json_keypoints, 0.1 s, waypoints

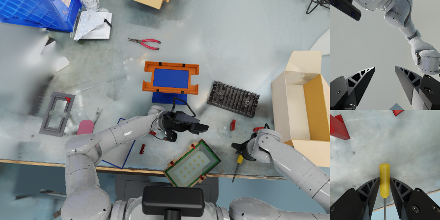R 231 -321 18, 0 1 -100, -36 -93 0, 22. L 288 -92 318, -25 -63 73, -21 -70 -68, 60. Camera 99 18 1038, 31 2 -95, 5 -100 0
{"right": {"points": [231.2, -322.1, 137.7, 238.2, -301.8, 17.8, 223.1, -340.7, 17.6]}, "left": {"points": [317.4, -16.4, 229.9, 279.5, -120.5, 290.7, 296.0, -64.4, 344.9]}}

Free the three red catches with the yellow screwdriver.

{"right": {"points": [224.8, -321.8, 187.2, 232.8, -301.7, 68.7, 227.4, -320.9, 66.8]}, "left": {"points": [316.9, 70.3, 259.2, 290.5, -45.1, 293.3, 298.7, -18.9, 342.3]}}
